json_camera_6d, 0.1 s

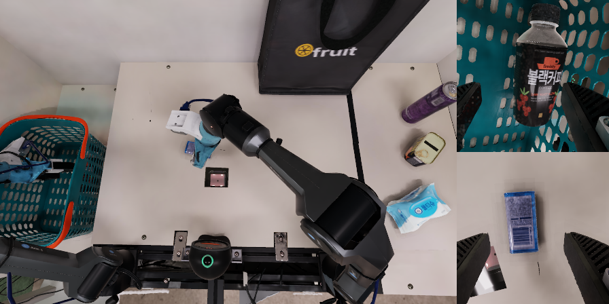R -72 -24 664, -25 19 95, 27 -93 26, 73. L -534 65 763, 41 5 91, 88 -27 -38, 79. Camera 844, -1 -28 -96
{"right": {"position": [-0.072, -0.024, 0.664], "rotation": [-0.930, -0.320, -0.179, 0.270, -0.928, 0.256], "gripper": 0.073}, "left": {"position": [-0.534, 0.065, 0.763], "rotation": [-0.232, -0.960, 0.153, 0.884, -0.274, -0.379], "gripper": 0.079}}

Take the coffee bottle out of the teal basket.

{"right": {"position": [-0.074, -0.022, 0.662], "rotation": [-0.932, -0.313, -0.183, 0.261, -0.930, 0.259], "gripper": 0.072}, "left": {"position": [-0.532, 0.058, 0.759], "rotation": [-0.226, -0.965, 0.133, 0.886, -0.260, -0.385], "gripper": 0.079}}
